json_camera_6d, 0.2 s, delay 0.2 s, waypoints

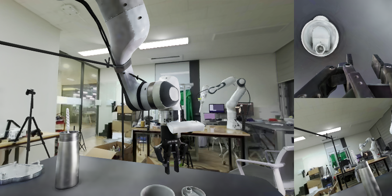R 93 264 531, 2 99 -11, -91 -2 -41, 37. Camera 333, 0 -100 8
{"arm": {"position": [0.093, 0.264, 0.531], "rotation": [0.405, -0.110, -0.908, -0.914, -0.023, -0.405], "gripper": 0.037}}

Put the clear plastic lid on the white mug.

{"arm": {"position": [0.136, 0.297, 0.533], "rotation": [0.400, -0.077, -0.913, -0.917, -0.031, -0.398], "gripper": 0.037}}
